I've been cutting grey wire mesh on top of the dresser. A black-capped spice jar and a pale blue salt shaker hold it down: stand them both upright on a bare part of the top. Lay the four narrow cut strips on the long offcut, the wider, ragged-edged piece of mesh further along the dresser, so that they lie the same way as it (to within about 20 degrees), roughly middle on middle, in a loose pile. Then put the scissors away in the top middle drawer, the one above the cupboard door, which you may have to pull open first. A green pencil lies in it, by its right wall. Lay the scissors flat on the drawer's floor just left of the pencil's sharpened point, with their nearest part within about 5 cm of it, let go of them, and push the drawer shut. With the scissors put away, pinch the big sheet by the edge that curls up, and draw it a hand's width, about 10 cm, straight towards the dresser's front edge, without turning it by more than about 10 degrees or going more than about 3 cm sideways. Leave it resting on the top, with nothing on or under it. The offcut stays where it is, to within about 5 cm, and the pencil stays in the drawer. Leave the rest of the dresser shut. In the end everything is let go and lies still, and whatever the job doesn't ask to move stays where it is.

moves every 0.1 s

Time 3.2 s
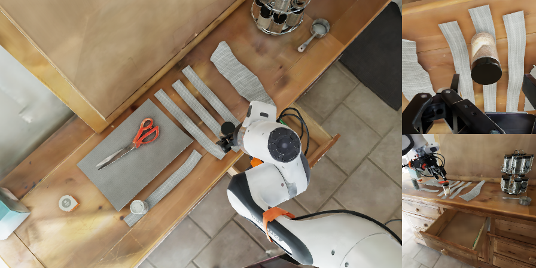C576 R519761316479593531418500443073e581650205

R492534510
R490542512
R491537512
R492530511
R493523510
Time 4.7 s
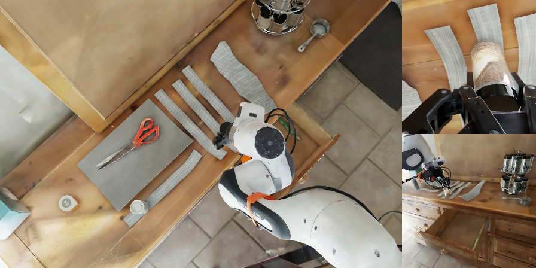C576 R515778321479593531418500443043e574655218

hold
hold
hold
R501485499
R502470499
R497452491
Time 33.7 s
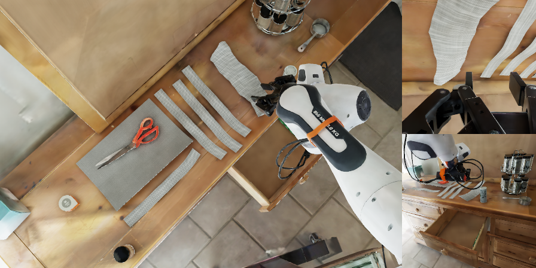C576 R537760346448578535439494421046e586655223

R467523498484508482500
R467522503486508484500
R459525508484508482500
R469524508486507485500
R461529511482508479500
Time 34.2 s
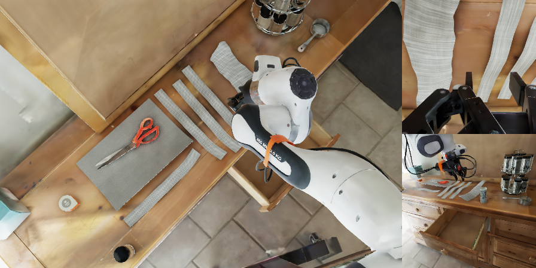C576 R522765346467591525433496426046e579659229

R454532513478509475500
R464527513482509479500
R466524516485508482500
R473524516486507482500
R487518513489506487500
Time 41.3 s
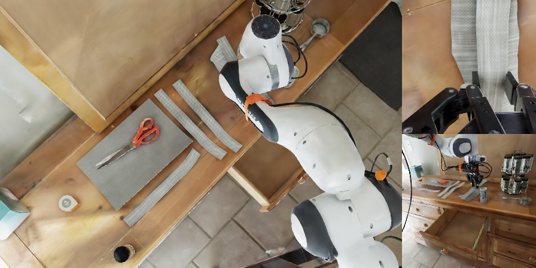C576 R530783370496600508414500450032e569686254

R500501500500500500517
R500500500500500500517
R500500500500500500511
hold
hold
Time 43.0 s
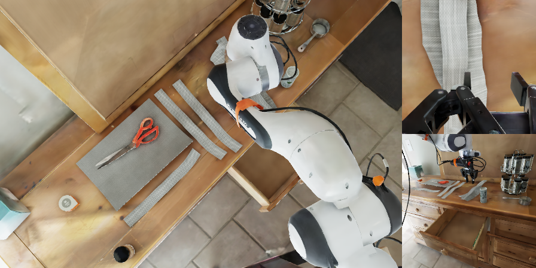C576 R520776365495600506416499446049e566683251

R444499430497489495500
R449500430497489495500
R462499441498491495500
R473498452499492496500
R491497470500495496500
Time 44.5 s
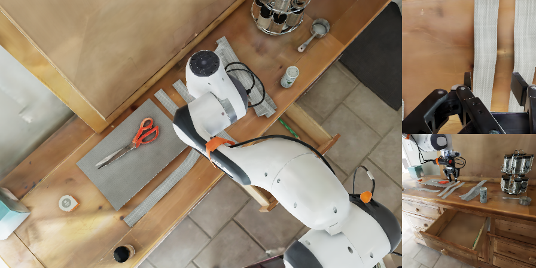C576 R498775338500600502425501434049e560673240

R498502502
R499502502
R499501502
R499501502
R499501502
R499501502
R499501502
R499512501
R500524501500499500500
R500533500
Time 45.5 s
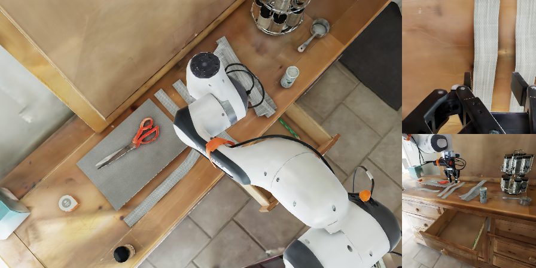C576 R497779338499600502425501434049e560674241

R501537499499498499500
R501531499
R500524500
R500518501
R500515501
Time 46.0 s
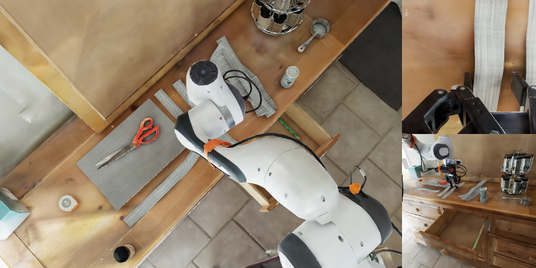C576 R498789337500600501425501434049e559678244

R500510501500499500460
R501507501500499500460
R501503501500499500460
R501502501501499500463
R502503501500499500467
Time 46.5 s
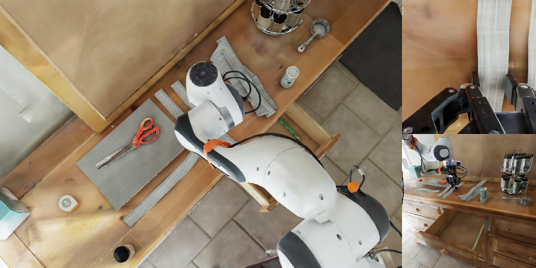C576 R497790337500600501425501434032e558678244

R502503500500499500467
R502503500500499500467
R502502500
R502502500
R502502500
R502502500
R502489500
R502475500
R507457504
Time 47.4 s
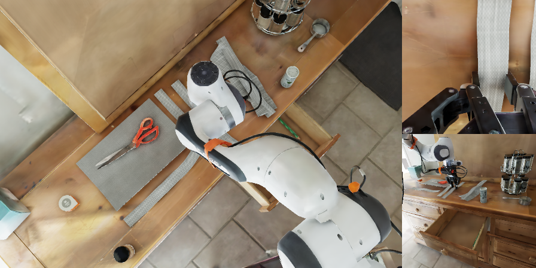C576 R498789338499600502426501433032e559678244

R511441508500501500490
R527445523500505501490
R540456537501508501490
R551474548501510502490
R555487553500510502490
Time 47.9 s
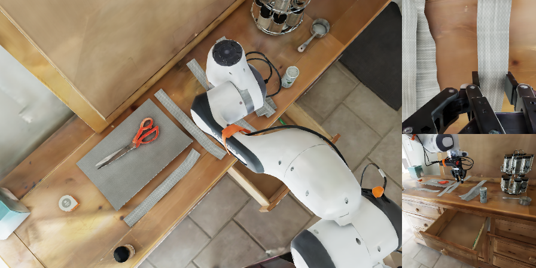C576 R509776349499600506422503438032e564674243

R552493555500510503490
R545495556500510504490
R531500547499508504490
R519505537499507504490
R503512523498504504490
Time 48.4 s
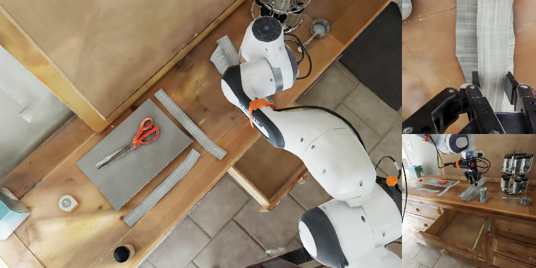C576 R532777368498599510415504448032e571680251

R493516513498502503490
R488510507498501503490
R486502506499500503490
R486497505499500503490
R487497505499500503490
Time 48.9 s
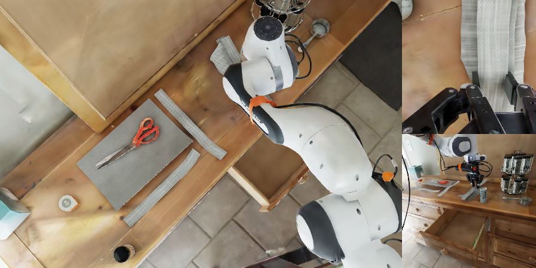C576 R534782370498600509414503449032e571684254

R487497504499500503490
R487497504499501503490
R489497503
R492497501
R497497500
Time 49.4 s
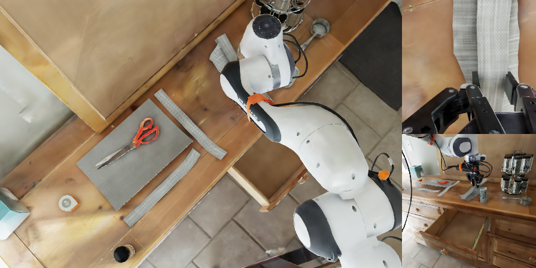C576 R530782371495599509414500449032e570686255

R500496499
R502496499
R503497499
R503499498
R502500498
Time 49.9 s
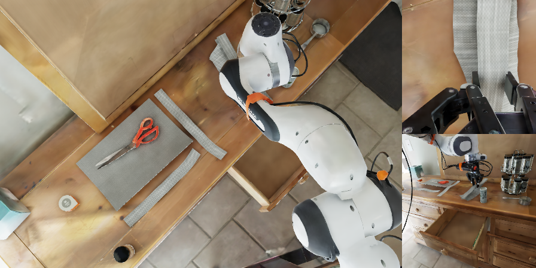C576 R530781371496600509414501450032e569686255

R501500498
R500500498
R500500498
R500500498
R500500498
R500500498
R500500498
R500500498
R500500498499499500517
R500499498500499500517
R500499498500500500517
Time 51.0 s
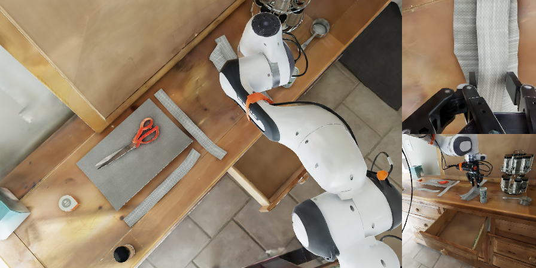C576 R530781371496600508414501449042e569686255

R500499499500500500511
hold
hold
hold
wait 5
R498486498500500500492
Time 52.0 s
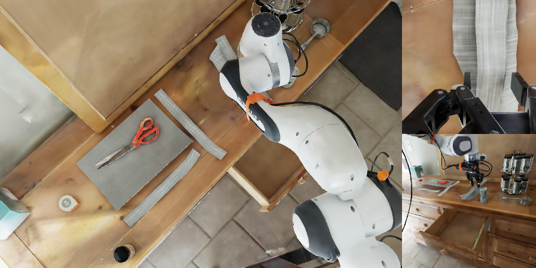C576 R530781371496600508414501449048e569685254

R496472496500500500492
R477472480499497499494
R460478464498494498500
R444491449498492497500
R437501441498491496500
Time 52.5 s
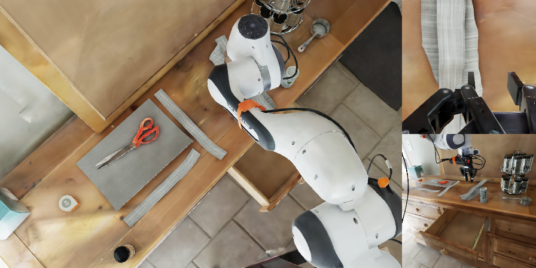C576 R520773363494600506417499444041e567681250

R437506438498491495500
R440507440499492495500
R443506444500492495500
R444505447500492496500
R454504458501494496500
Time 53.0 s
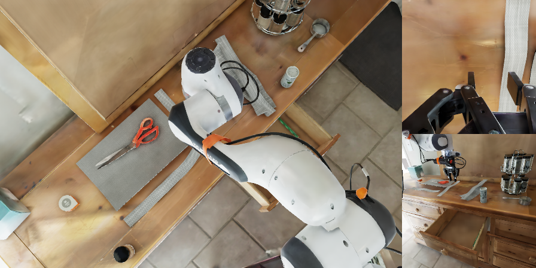C576 R490776336497600500427498432041e559675242

R463503468502495497500
R482502485502498497500
R495501498503500498500
R503500506503502498500
R506500508503502498500
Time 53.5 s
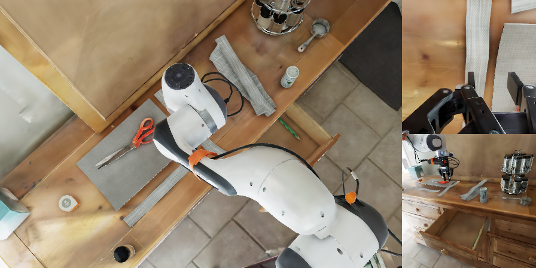C576 R482776328498600499430498428041e556675239

R505500509503502498500
R505500509503502498500
R504500507503502499500
R501500506
R500500504
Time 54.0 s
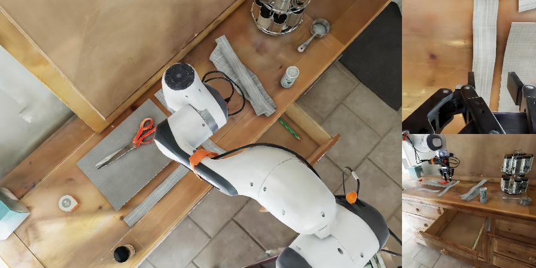C576 R484776330500600501429501430041e556675239

hold
hold
hold
hold
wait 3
R500511500
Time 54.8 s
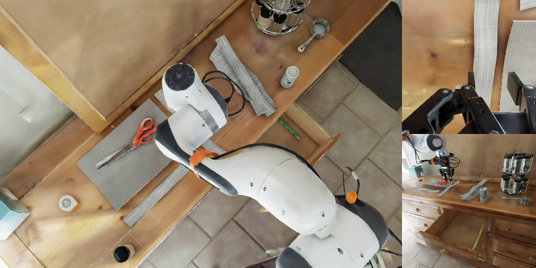C576 R484776330499600502429501430041e556675239

R500523500
R500531500499499500500
R499536501
R498532503
R497527504
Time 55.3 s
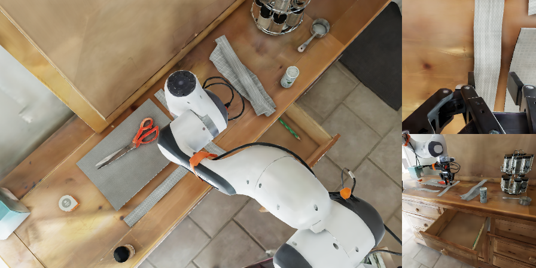C576 R484786329500600501429501430041e555677241

R497521504
R497518504
R497513504500499500460
R498509504500499500460
R498506504500499500461
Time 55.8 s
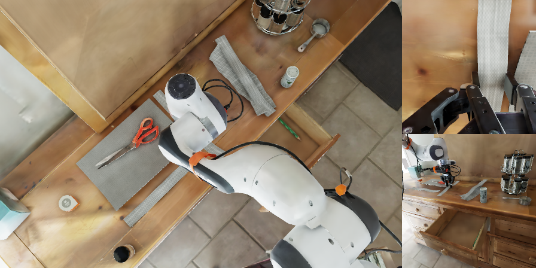C576 R484790329500600501429501429032e555679242

R498505504500499500467
R498505504500499500467
R498505504500499500467
R498505503
R498505503
R498505503
R498505503
R498490503
R498476502
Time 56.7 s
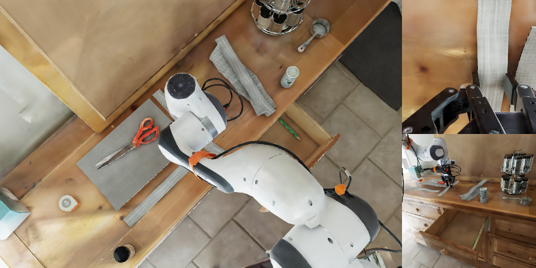C576 R484790330499600502429501429032e555679242

R504458504
R510441506499501500490
R531445519500504500490
R549454530500507501490
R563469539500509501490
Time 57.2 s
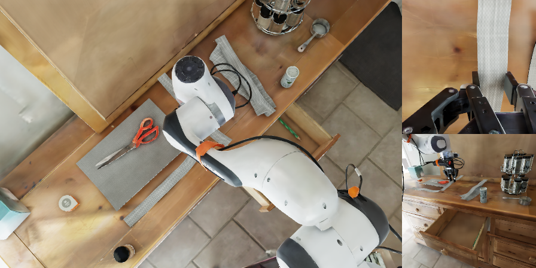C576 R491777340499600506426503433032e558677243

R568481543499510502490
R566487543499510503490
R561489544499510504490
R555490545499509505490
R552491546499509505490
